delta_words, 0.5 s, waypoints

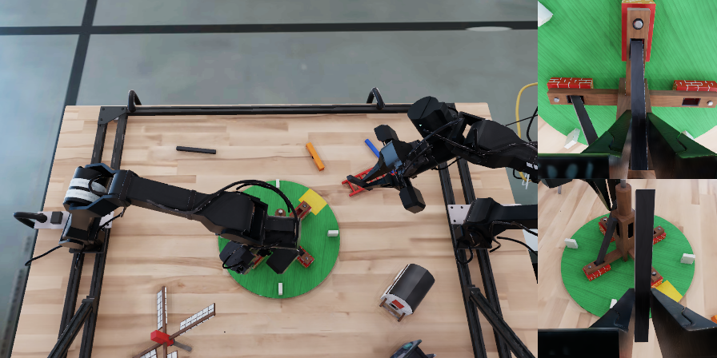R 204 812 360, -77 61 -18, -21 3 98, 9. L -13 905 272, 20 96 20, -73 1 69, 9. Camera 1022, 0 91 41, 100 1 0

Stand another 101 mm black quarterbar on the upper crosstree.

R right 2 up 5 near 5 tipaway 1 ccw 3 tipleft 2 close 9 L right 2 down 4 away 1 tipnear 1 tipleft 1 close 9
